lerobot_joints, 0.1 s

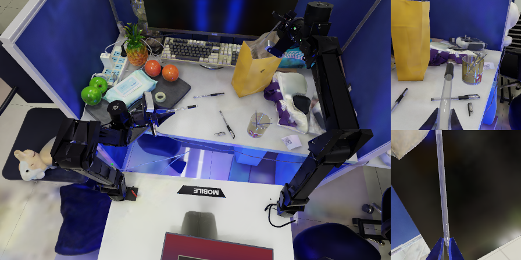R joints 8 100 110 -27 -5 -150, 537 -225 399, 92 19 -33, -1 88 48, 4. L joints -2 83 18 66 69 1, 275 136 178, 33 -94 0, -94 -33 2, 8. Camera -176 14 894, 47 3 -88, 9 -100 1
{"right_j1.pos": 7.6, "right_j2.pos": 100.2, "right_j3.pos": 110.2, "right_j4.pos": -27.3, "right_j5.pos": -4.6, "right_j6.pos": -150.4, "right_grip.pos": 5, "left_j1.pos": -1.7, "left_j2.pos": 83.4, "left_j3.pos": 17.9, "left_j4.pos": 66.1, "left_j5.pos": 69.1, "left_j6.pos": 0.6, "left_grip.pos": 9}

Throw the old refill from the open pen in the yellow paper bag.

{"right_j1.pos": 7.6, "right_j2.pos": 100.2, "right_j3.pos": 110.2, "right_j4.pos": -27.4, "right_j5.pos": -4.6, "right_j6.pos": -150.4, "right_grip.pos": 18, "left_j1.pos": -1.7, "left_j2.pos": 83.4, "left_j3.pos": 17.9, "left_j4.pos": 66.1, "left_j5.pos": 69.1, "left_j6.pos": 0.6, "left_grip.pos": 0}
